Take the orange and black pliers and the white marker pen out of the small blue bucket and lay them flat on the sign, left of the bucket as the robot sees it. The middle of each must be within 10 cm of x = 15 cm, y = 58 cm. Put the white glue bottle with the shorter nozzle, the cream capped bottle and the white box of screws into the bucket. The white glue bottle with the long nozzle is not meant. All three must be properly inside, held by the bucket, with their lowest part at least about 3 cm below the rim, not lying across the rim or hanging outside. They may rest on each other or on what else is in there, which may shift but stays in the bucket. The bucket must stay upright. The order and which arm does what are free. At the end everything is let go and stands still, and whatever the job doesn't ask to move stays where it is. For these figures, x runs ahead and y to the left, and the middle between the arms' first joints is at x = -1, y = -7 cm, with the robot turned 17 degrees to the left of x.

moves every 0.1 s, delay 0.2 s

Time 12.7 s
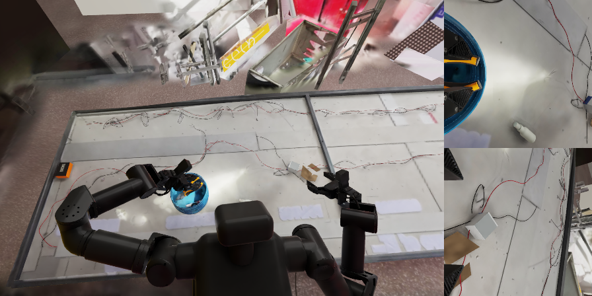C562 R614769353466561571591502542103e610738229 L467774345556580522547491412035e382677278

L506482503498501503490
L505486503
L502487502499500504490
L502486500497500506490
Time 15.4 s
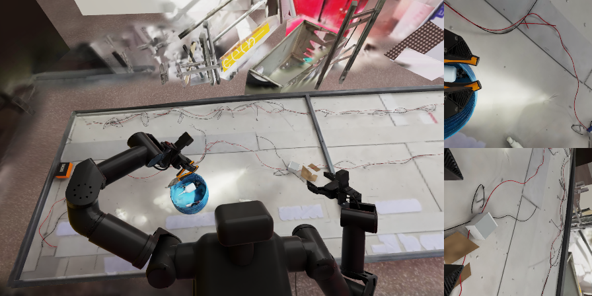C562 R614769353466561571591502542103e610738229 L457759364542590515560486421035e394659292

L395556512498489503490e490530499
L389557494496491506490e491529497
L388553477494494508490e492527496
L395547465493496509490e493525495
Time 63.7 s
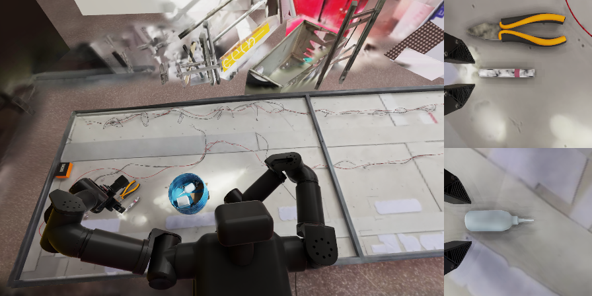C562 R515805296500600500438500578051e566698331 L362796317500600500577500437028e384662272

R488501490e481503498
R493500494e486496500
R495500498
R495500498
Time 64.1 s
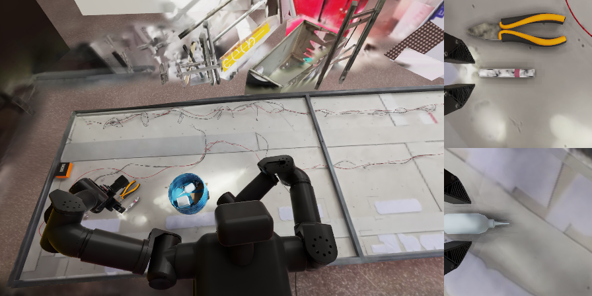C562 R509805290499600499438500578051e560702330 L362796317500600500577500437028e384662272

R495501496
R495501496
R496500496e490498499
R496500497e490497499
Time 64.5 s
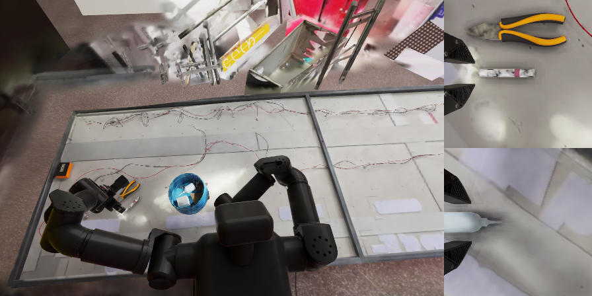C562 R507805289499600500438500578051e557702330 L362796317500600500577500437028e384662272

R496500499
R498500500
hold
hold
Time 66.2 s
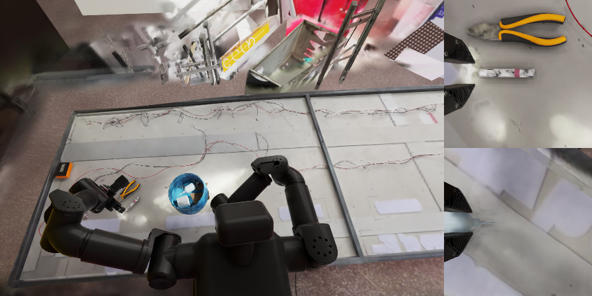C562 R505800287501600499437502578026e553699330 L362796317500600500577500437028e384662272

R493468510
R497482504
R498493503
hold
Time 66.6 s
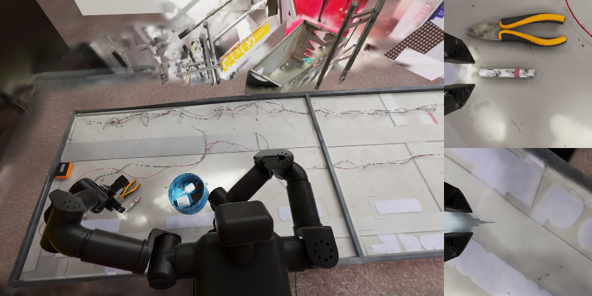C562 R503787289500600499437501578026e553688331 L362796317500600500577500437028e384662272

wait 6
R492493510499505502490
R483485520499509505490
R484488519500508505490e510478501
R484487517499508504490e508476500
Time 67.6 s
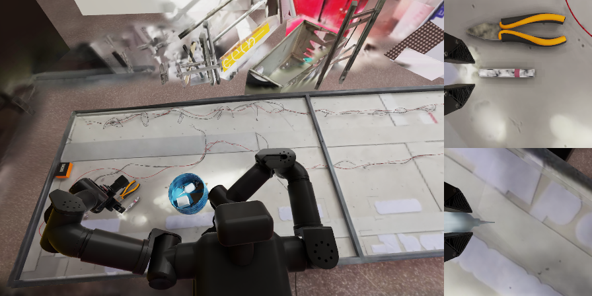C562 R501784292499600499440500580026e554686331 L362796317500600500577500437028e384662272

R483485523499510504490
R477481527499512506490
R485487517499508504490
R484488517499508505490
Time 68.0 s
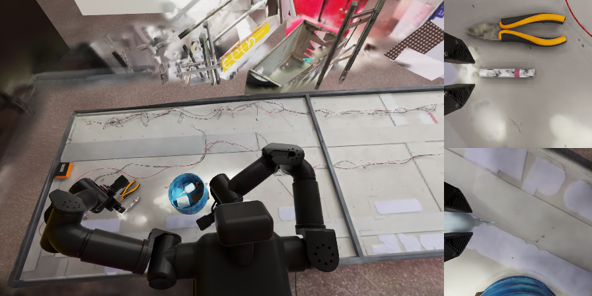C562 R494778300492600498451498587026e558679332 L362796317500600500577500437028e384662272

R480487520498510505490e507489499
R475484526498512506490e506488499
R485490519499508504490
R484492517499508504490
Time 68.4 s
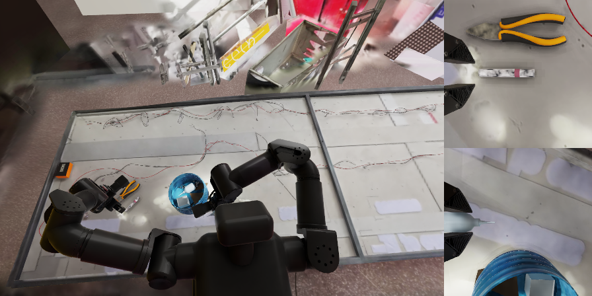C562 R487773307485599497462497593026e561677332 L362796317500600500577500437028e384662272

R478492520498510505490
R471490526498512507490
R482494515499508504490
R482497515499508504490
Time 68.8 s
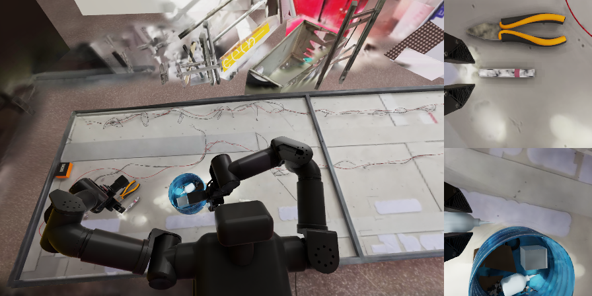C562 R479769316478598498475496597026e562675332 L362796317500600500577500437028e384662272

R476497518498509505490
R470496525498512506490
R480498515498508504490
R480501515498508504490
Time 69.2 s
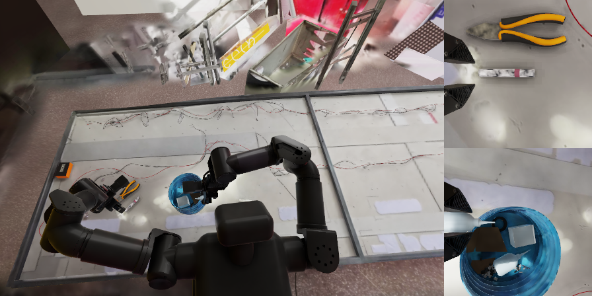C562 R471767323472596500488497599026e560677332 L362796317500600500577500437028e384662272

R475502519498510505490
R471502523498511506490e489518500
R481502514498507504490e493515500
R490517506499504502490
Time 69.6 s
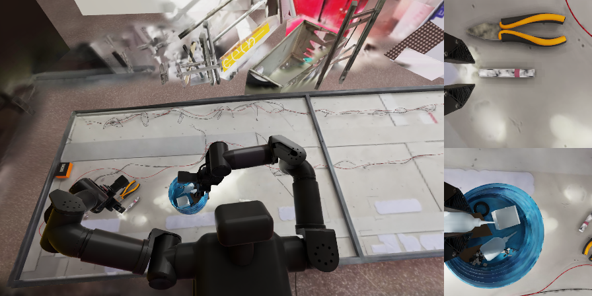C562 R462766331466594502501498600026e557680332 L362796317500600500577500437028e384662272

R494531504499503501490
R495540503499503501490
R497526500
R500526497
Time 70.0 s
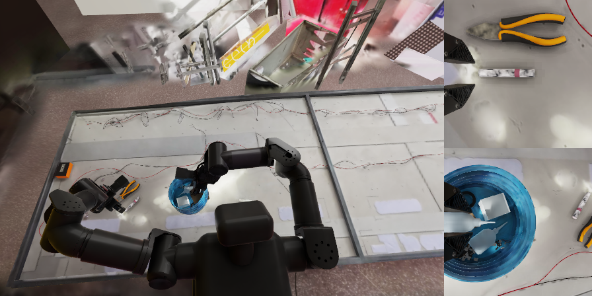C562 R457773336463593504507499600026e555686332 L362796317500600500577500437028e384662272

R499530499
R502535497e498527496
R501528497e499525496
R500517496
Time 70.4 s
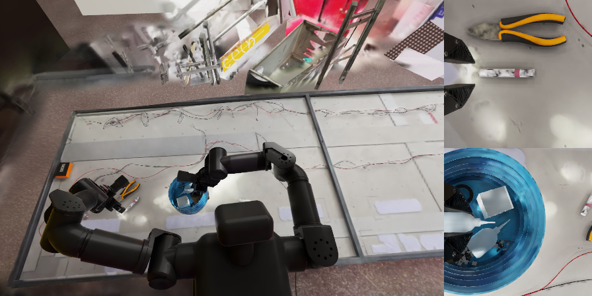C562 R457784336462593504508498600026e555693331 L362796317500600500577500437028e384662272

R499513497
R499514498
R500515498
R500512498
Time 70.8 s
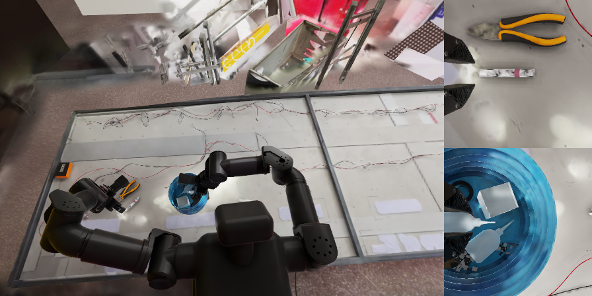C562 R457791336462593504508499600026e554699330 L362796317500600500577500437028e384662272

R500510499e500513497
R500509499e500513497
R500508497
R500507499
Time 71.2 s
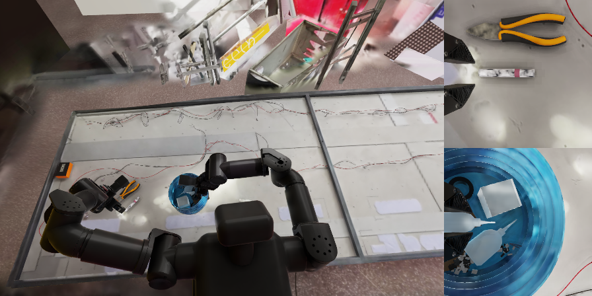C562 R457795336463593504508499600026e554702329 L362796317500600500577500437028e384662272

R500507499
R500507499
R500504498
R500502499e500507498
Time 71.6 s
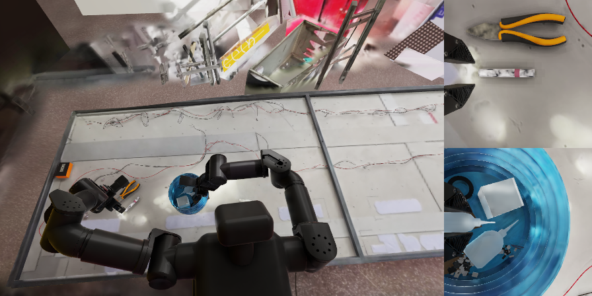C562 R457797336463593504508499600026e554704329 L362796317500600500577500437028e384662272

Re500506498
R499501498
R500501499
hold
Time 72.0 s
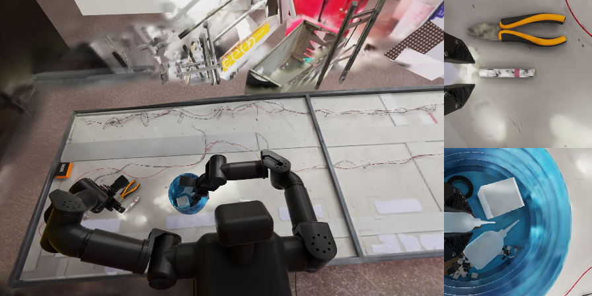C562 R457798336463593504508499600026e554706328 L362796317500600500577500437028e384662272

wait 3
R500501499499500500514
R500501499499500500510
R500501500500500500508
hold
hold
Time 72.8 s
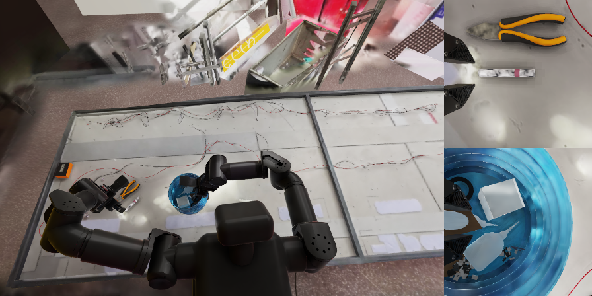C562 R457798335463593503508500600034e554706328 L362796317500600500577500437028e384662272

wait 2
R502484500
R504468500
R505449504
R507441504
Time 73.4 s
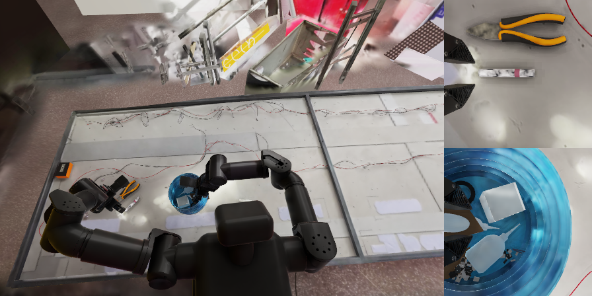C562 R458795334463593502508501600035e555704329 L362796317500600500577500437028e384662272

R516442505
R525447505
R533469505502502500500
R535487503502503500500
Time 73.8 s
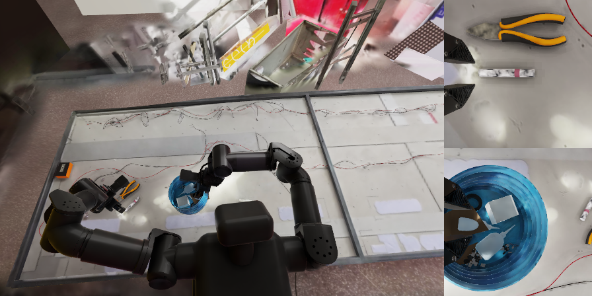C562 R463774334463593502508501600035e561695331 L362796317500600500577500437028e384662272

R539498500
R526499499
R526501498499501500500
R531504497499502500500
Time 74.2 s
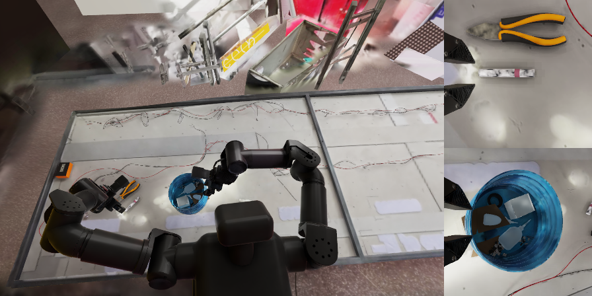C562 R476769335463593504510499599035e575692331 L362796317500600500577500437028e384662272

R538506498
R525504497500502500500
R524506496
R529509494500502501500
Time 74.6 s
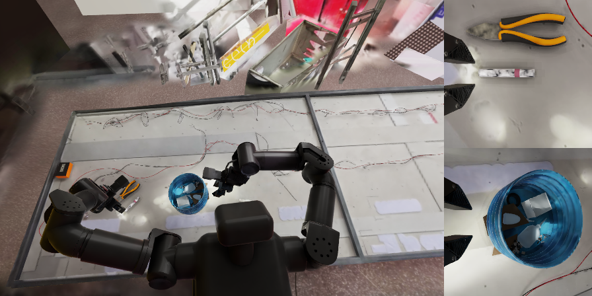C562 R488770334463593505513500599035e586693329 L362796317500600500577500437028e384662272

R536512494e536502486
R525508495e524499490
R525508495500502499500
R529509496
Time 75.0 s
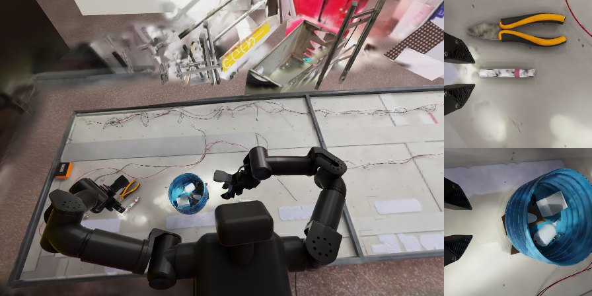C562 R499774331462592506515500599035e598695324 L362796317500600500577500437028e384662272

R536514494500502499500
R525510494
R524510493499502500500
R529511494
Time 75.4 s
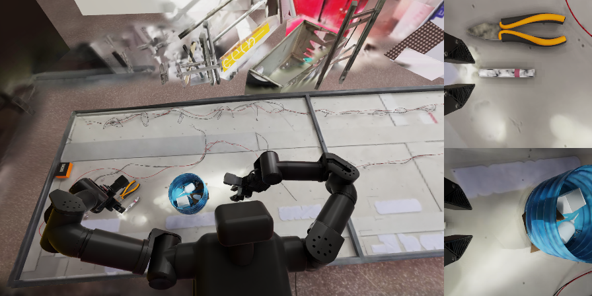C562 R510777330463593507517499599035e608696318 L362796317500600500577500437028e384662272

R537514492499502500500
R525509493
R525509493499502500500
R526510494
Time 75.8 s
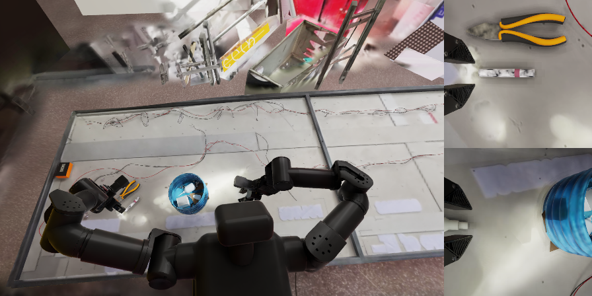C562 R521781328463593508519499598035e618696309 L362796317500600500577500437028e384662272

R529511493499502499500
R523509493
R515506496499502500500
R512505496
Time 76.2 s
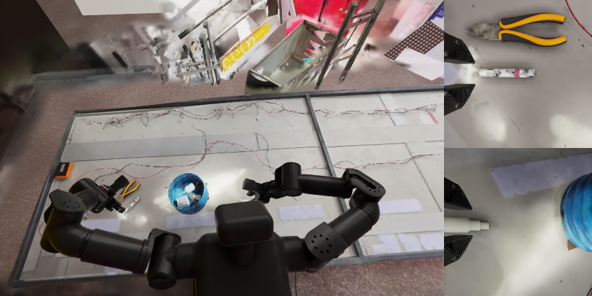C562 R531785326463593509521499598035e625696301 L362796317500600500577500437028e384662272

R511504496
R511504496
R509503497
R507503498
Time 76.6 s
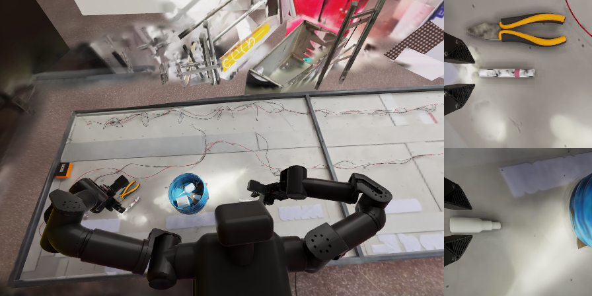C562 R536787325463593509522500598035e629695296 L362796317500600500577500437028e384662272

R506503498
R506503497
R506502498500501500500
R506502498
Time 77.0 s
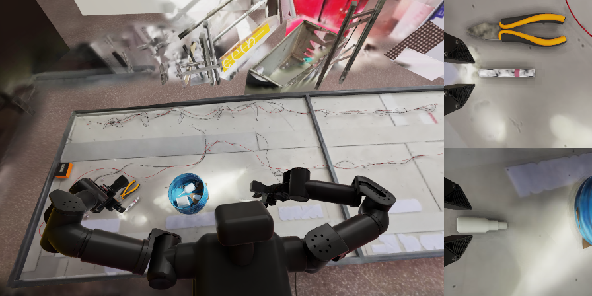C562 R539788324463593509522500598035e631695293 L362796317500600500577500437028e384662272

R504501499
R501501498
hold
hold
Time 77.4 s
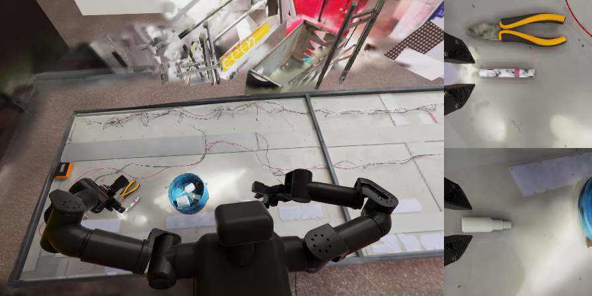C562 R541789324464593509523500597035e632695291 L362796317500600500577500437028e384662272

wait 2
R494508503500501500515
R488516505500501500515
R486521504499500500512
R487521503499500500505
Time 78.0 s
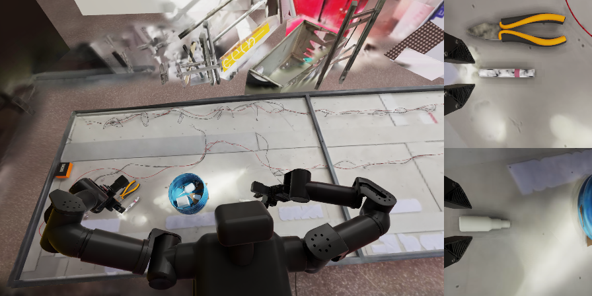C562 R539790325464593510524499597041e631696293 L362796317500600500577500437028e384662272

R490519503
R492515502
R496509501
R497508502
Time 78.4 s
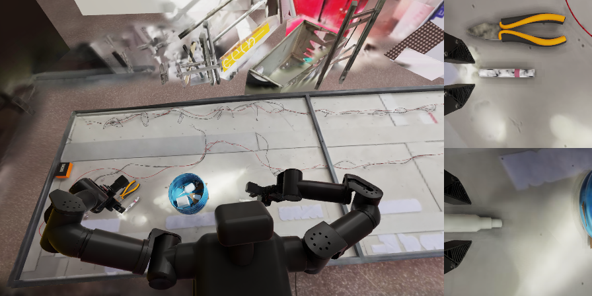C562 R534798326463593509524500597049e626700298 L362796317500600500577500437028e384662272

R498508502
R498508501
R498507501
R498506501
